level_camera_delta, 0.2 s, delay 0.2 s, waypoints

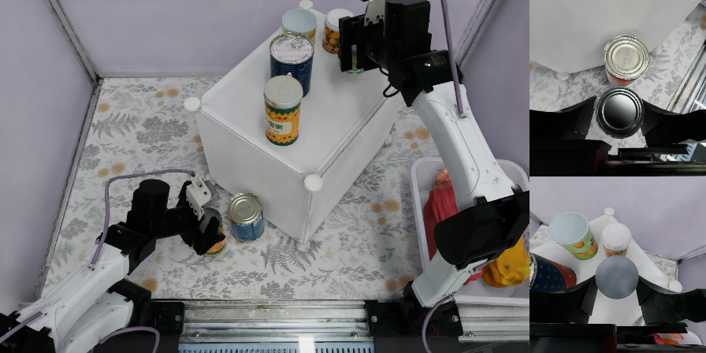R 179 577 644, -24 40 89, 96 -4 28, 68. L -138 850 378, 71 54 44, 55 -5 -83, 77. Camera 945, -2 86 51, 100 2 0

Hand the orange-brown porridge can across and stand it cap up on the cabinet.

R490520494499497504459 L505463512509499496458
